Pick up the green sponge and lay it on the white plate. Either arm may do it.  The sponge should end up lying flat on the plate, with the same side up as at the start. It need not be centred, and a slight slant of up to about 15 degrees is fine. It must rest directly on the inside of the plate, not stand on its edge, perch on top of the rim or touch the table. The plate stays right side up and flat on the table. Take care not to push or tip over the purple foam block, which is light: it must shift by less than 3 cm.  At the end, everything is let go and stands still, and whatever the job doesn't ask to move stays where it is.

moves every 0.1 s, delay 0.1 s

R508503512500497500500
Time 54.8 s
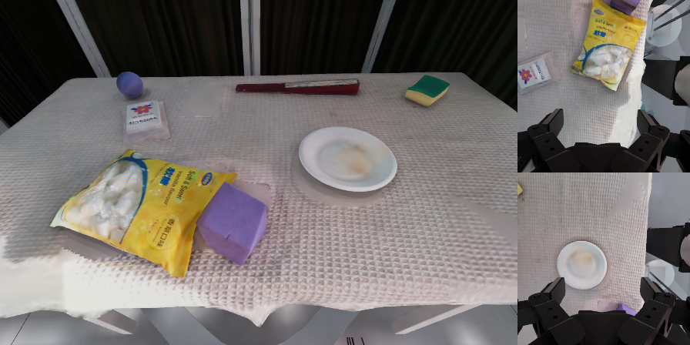C547 R550501309502600500503500400085e552417192 L426505304501600498503498400085e426418188

R516507523500494500500
R527513539500492500500
R531515547499490501500
R534516552499489501500
R535517553499488500500
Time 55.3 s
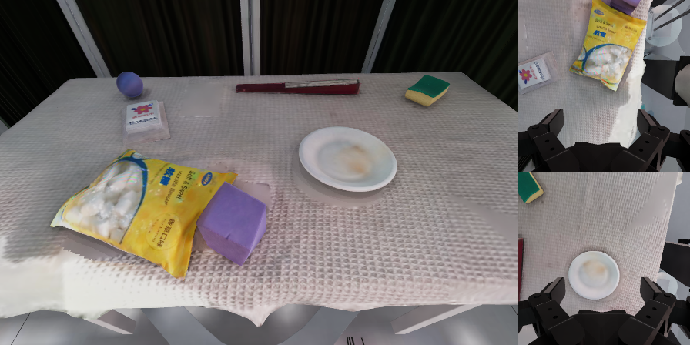C547 R560507325502600500516500401085e553412209 L426505304501600498503498400085e426418188

R535519552500488500500
R534520551500488500500
R534521551500488501500
R534523552500488501500
R533526551500488501500
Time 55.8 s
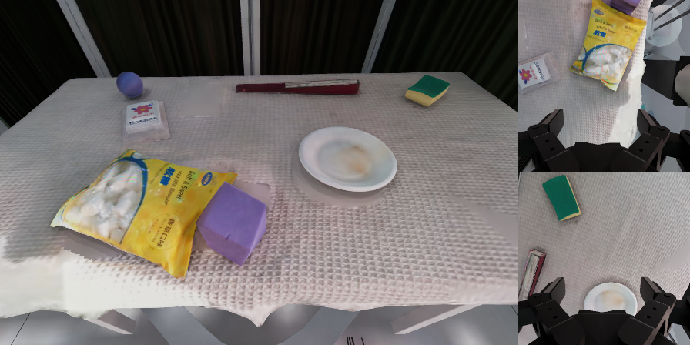C547 R577517352502600500538500407085e556412241 L426505304501600498503498400085e426418188

R533527550500488501500
R531531548499488501500
R530534547499488501500
R527540544500488501500
R525543541500488501500
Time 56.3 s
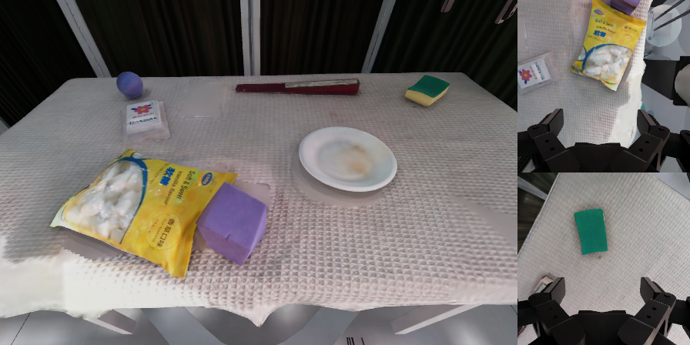C547 R592534376501600500558499418085e559424270 L426505304501600498503498400085e426418188

R519544530500491501500
R514543522500495501500
R506534512
R503528507
R500514503
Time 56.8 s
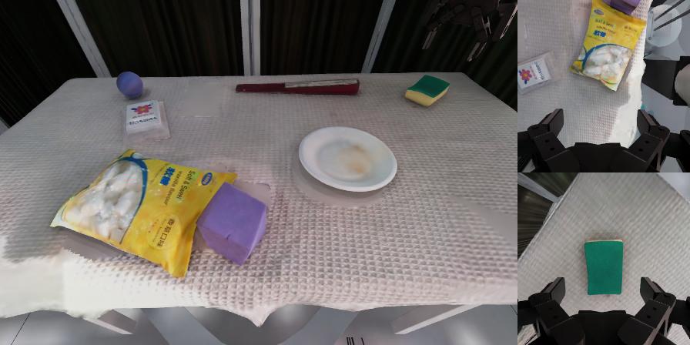C547 R600554388500600499566500425085e564439287 L426505304501600498503498400085e426418188

R500505502
hold
hold
hold
hold
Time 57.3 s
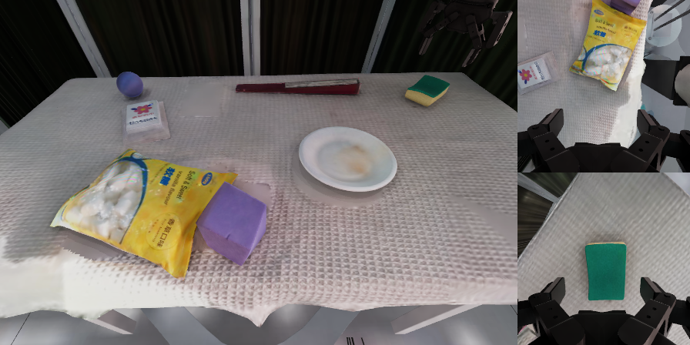C547 R600557389500600500566500425085e564441288 L426505304501600498503498400085e426418188

R499511497
R498522495500498500500
R499531496
R500532499
R500524501
R500519501
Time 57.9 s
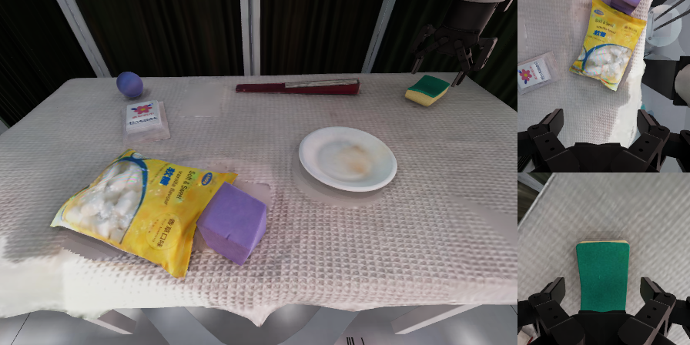C547 R599569387500600499567500426085e565445291 L426505304501600498503498400085e426418188

R500513501
R501511501
R501506502500500500460
R500502502500500500460
R500500502500500500460
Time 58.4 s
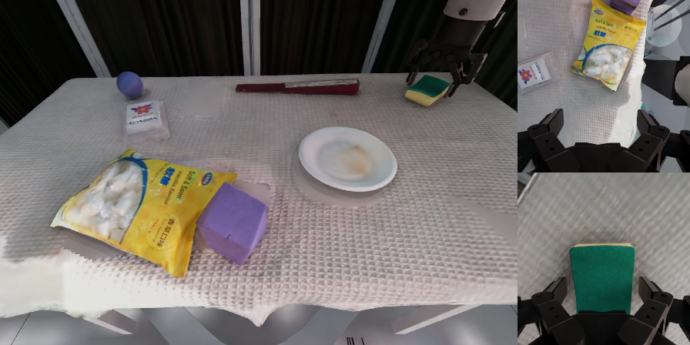C547 R599574387500600499567500426076e566448293 L426505304501600498503498400085e426418188

R500501500500500500460
R500501500500500500460
R500501500500500500460
R500501500500500500460
R500501500500500500460
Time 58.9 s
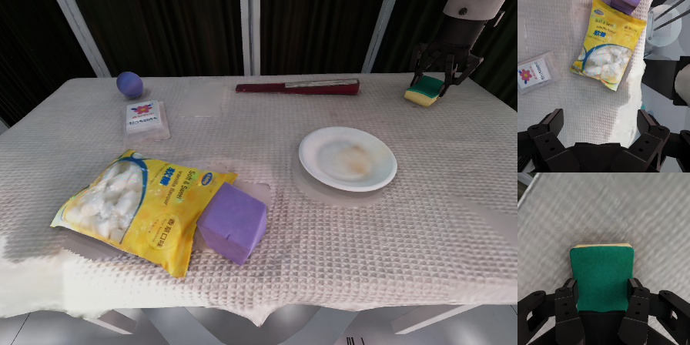C547 R599574387500600499568500426049e566448293 L426505304501600498503498400085e426418188

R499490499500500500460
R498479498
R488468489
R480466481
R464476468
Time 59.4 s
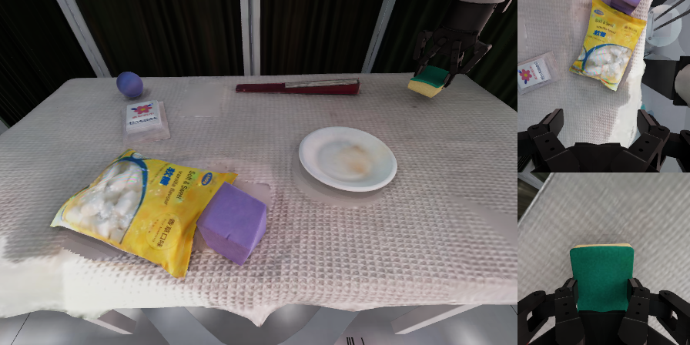C547 R596566385499600500568500426049e564442288 L426505304501600498503498400085e426418188

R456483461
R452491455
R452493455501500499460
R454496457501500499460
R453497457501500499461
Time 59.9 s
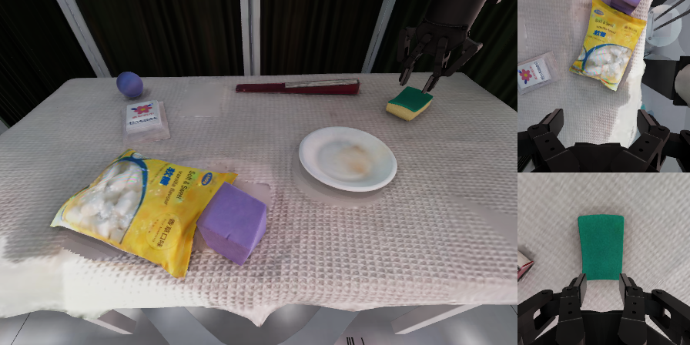C547 R574559364499600499568500427034e556426274 L426505304501600498503498400085e426418188

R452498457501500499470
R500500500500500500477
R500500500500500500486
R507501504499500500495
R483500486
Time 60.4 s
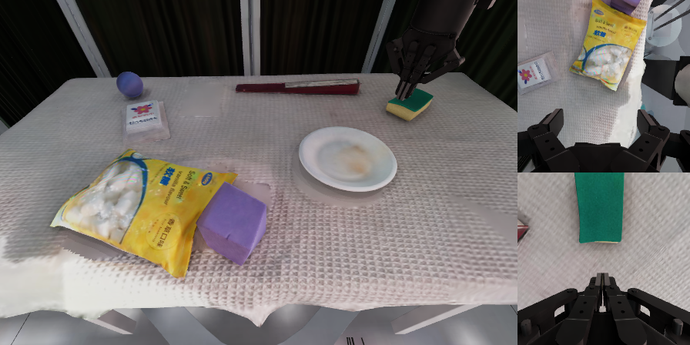C547 R565559355499600499568500427001e554421267 L426505304501600498503498400085e426418188

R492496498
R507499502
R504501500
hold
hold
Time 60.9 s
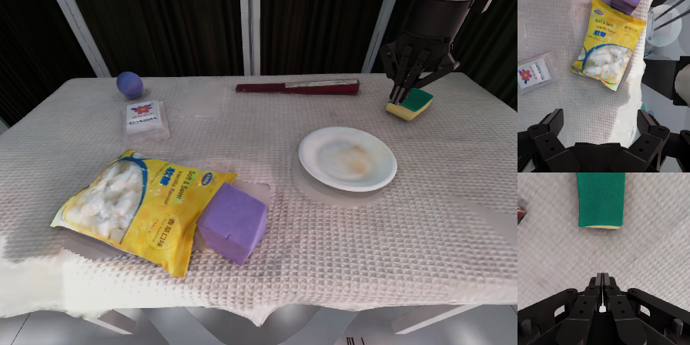C547 R562559353499600499569500427001e553420265 L426505304501600498503498400085e426418188

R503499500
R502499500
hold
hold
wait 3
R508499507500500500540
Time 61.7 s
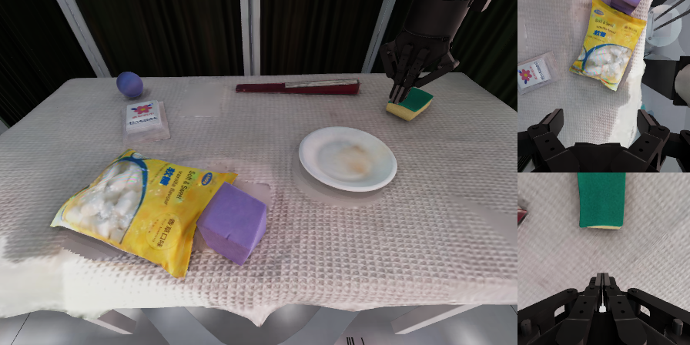C547 R562559353500600499568500427001e553420265 L426505304501600498503498400085e426418188

R516497515501500500540
R528495526501500500540
R532496531500500500540
R529496530500500500540
R526496528500500500540
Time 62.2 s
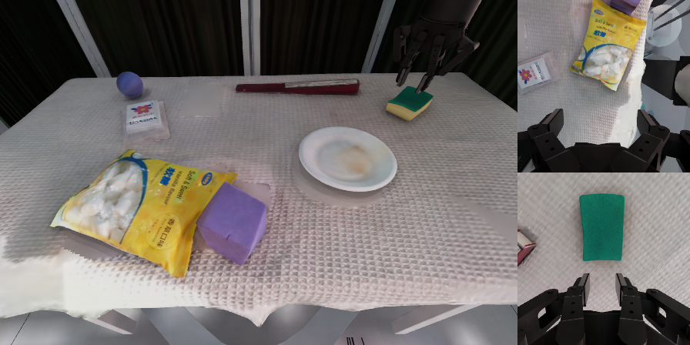C547 R572556363500600501568500427035e555423270 L426505304501600498503498400085e426418188

R520497521500500500540
R517498517500500500537
R508500509500500500528
R502501503500500500519
R499501500500500500511
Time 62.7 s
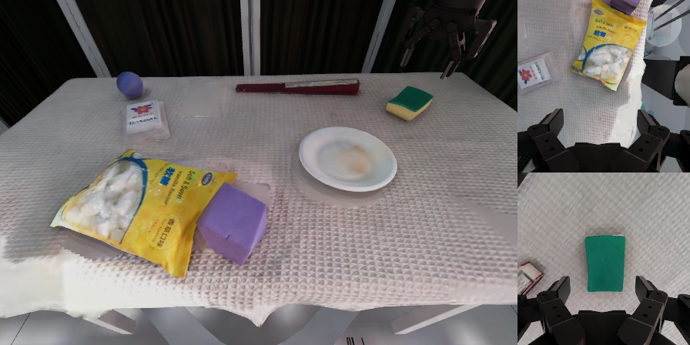C547 R580555372501600501568500427078e558427275 L426505304501600498503498400085e426418188

hold
hold
hold
R502509501
R504517502499500501500
R505527503
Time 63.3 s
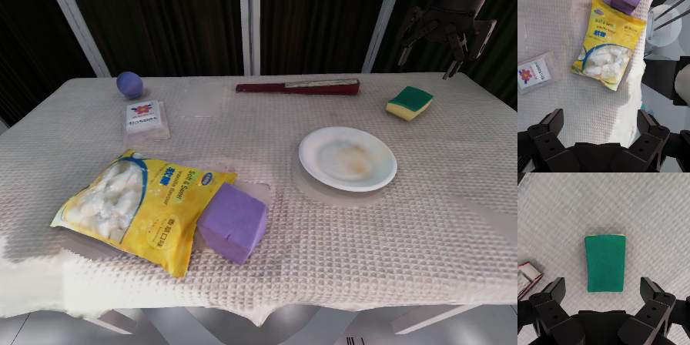C547 R581557372500600501568500427084e558428276 L426505304501600498503498400085e426418188

R505529504
R502526503
R500524502
R500518502
R501514502
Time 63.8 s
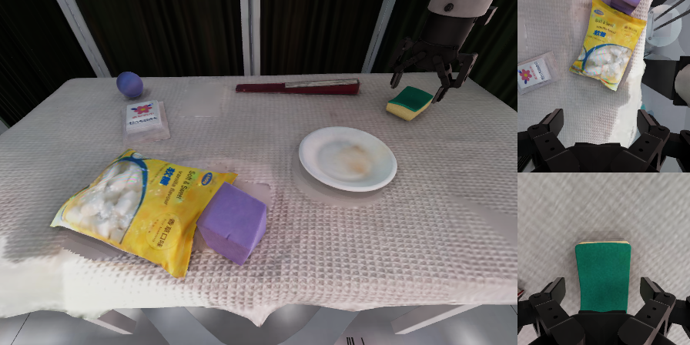C547 R582570372500600500568500427084e559435283 L426505304501600498503498400085e426418188

R500510502
R500508502
R499505501500499501460
R500503501500499501460
R500500501500500500460
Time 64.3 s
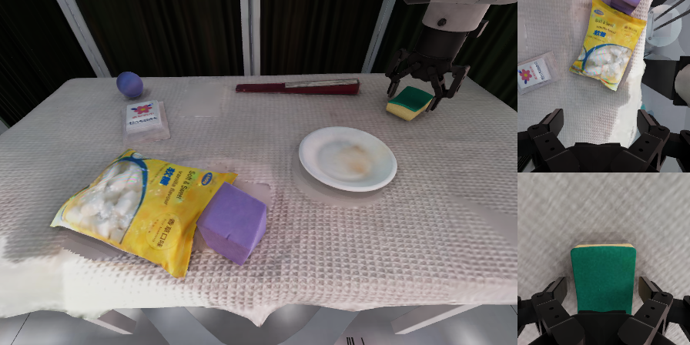C547 R582575373500600500569500427076e560437286 L426505304501600498503498400085e426418188

R500501501500500500460
R499501501500500500460
R500501500500500500460
R500501500500500500460
R500501500500500500460
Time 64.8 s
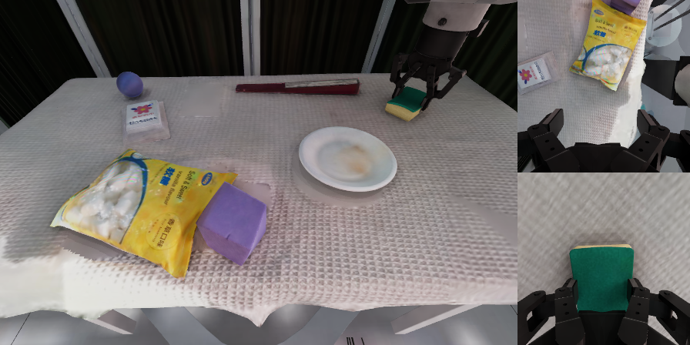C547 R582574373500600500568500427049e560437285 L426505304501600498503498400085e426418188

R499491500500500500460
R499481499
R492469492
R485465485
R471473473
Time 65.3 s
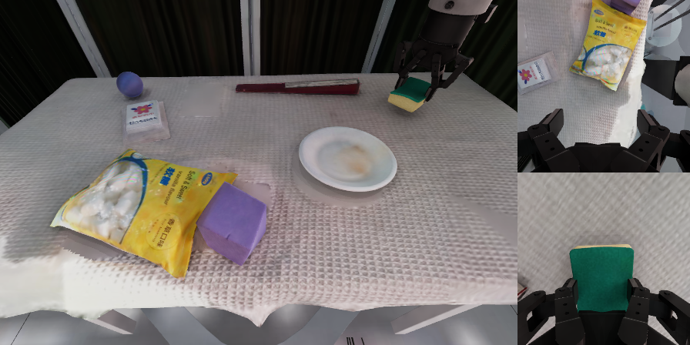C547 R580566372499600500568501427049e559432281 L426505304501600498503498400085e426418188

R462481465
R457490459
R458493459
R458496460
R458497460
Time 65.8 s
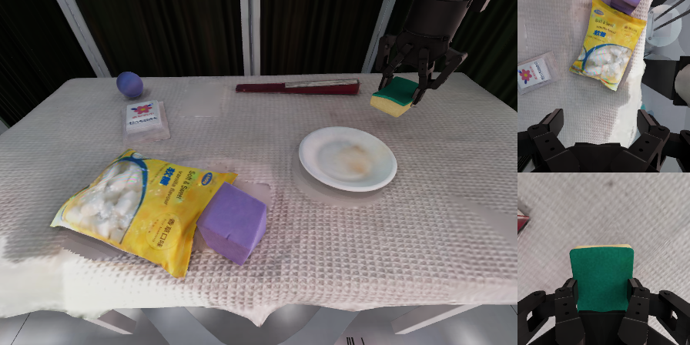C547 R561559353499600500569500427049e553421265 L426505304501600498503498400085e426418188

R457498461
R458500461
R464502466
R469503471
R478505479
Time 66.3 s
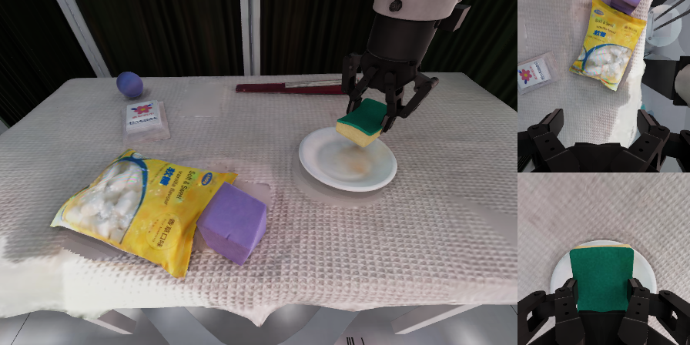C547 R541560333500600500569500427049e549415253 L426505304501600498503498400085e426418188

R484507484
R493505493
R498501499
R501499502
hold
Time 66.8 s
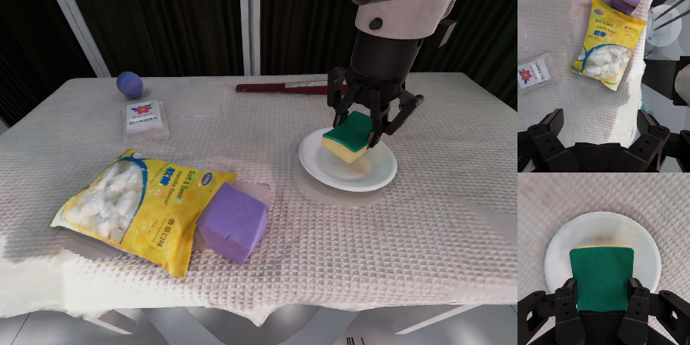C547 R535562328500600500569501427049e547415252 L426505304501600498503498400085e426418188

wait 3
R499510500
R498521500
R498525501
R498520502
R498511502
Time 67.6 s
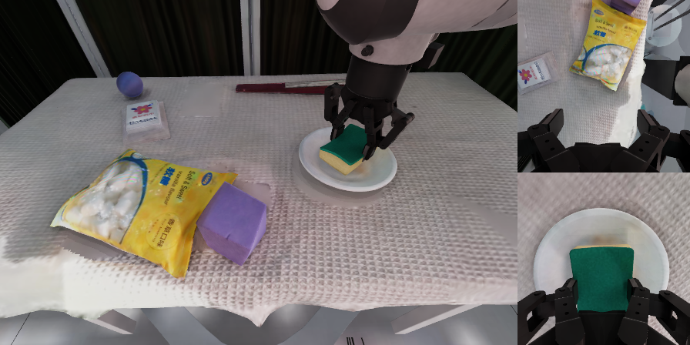C547 R535570327500600500568500427049e546417258 L426505304501600498503498400085e426418188

R499509501
R499506500
R499502501
hold
hold
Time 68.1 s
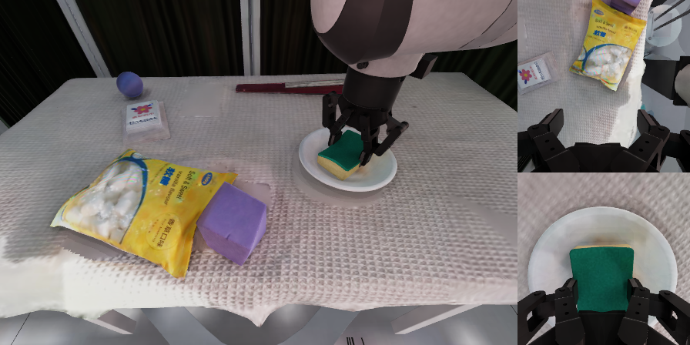C547 R535573328500600500569500427049e545419262 L426505304501600498503498400085e426418188

hold
hold
R499499500500500500536
R500499500500500500536
R500499500500500500536
R500499499500500500528
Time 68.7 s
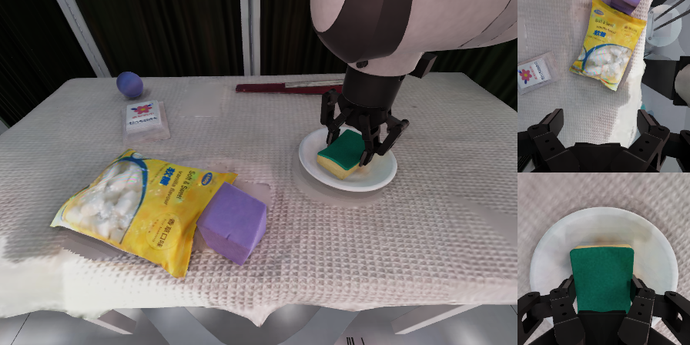C547 R535572328500600500569500427061e546418261 L426505304501600498503498400085e426418188

R501487499500500500519
R501475499500500500511
R500459500
R501453499
R501449499
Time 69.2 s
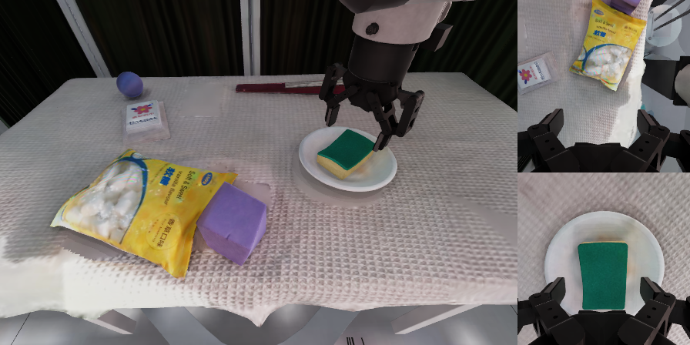C547 R535561328500600500568501427084e547414251 L426505304501600498503498400085e426418188

R501448499
R501469499
R501491500
R501507500
R501504502
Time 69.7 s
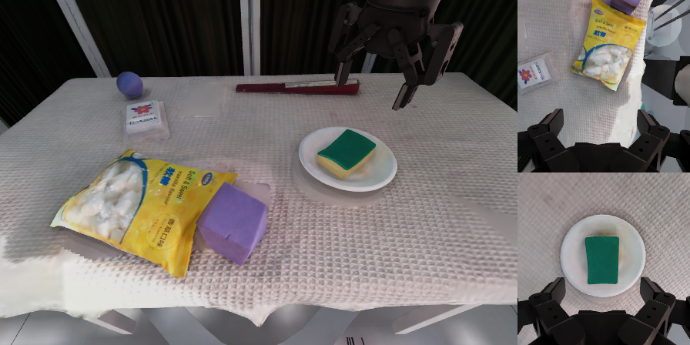C547 R535545327500600500568500427084e550410235 L426505304501600498503498400085e426418188

R501499502
hold
hold
hold
hold
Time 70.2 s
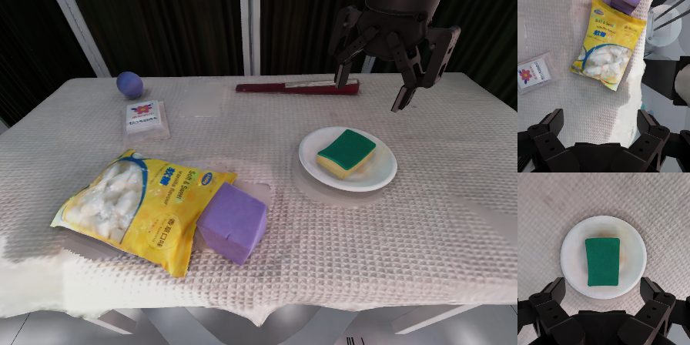C547 R535545328500600500568500427084e550411236 L426505304501600498503498400085e426418188

hold
hold
hold
hold
hold
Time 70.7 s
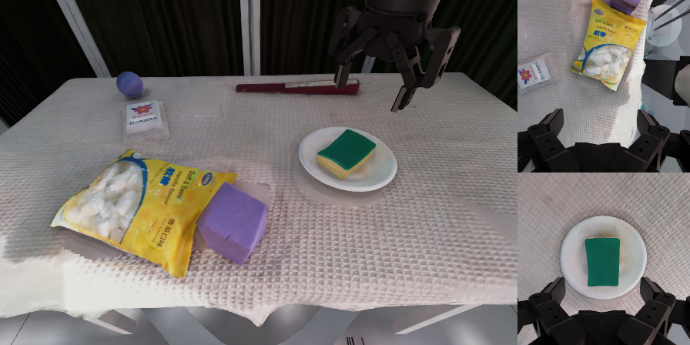C547 R535545328500600500569500427084e550411236 L426505304501600498503498400085e426418188

hold
hold
hold
hold
hold
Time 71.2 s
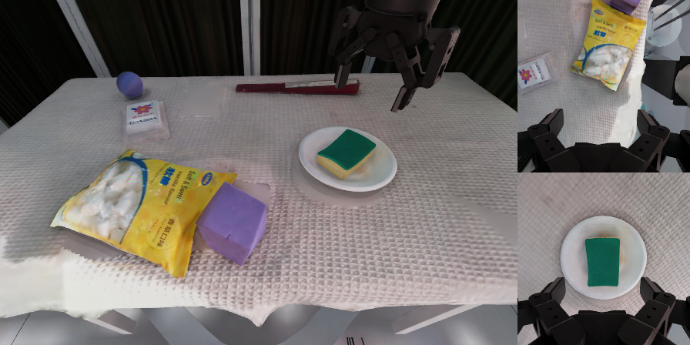C547 R535545328500600500569500427084e550411236 L426505304501600498503498400085e426418188

done
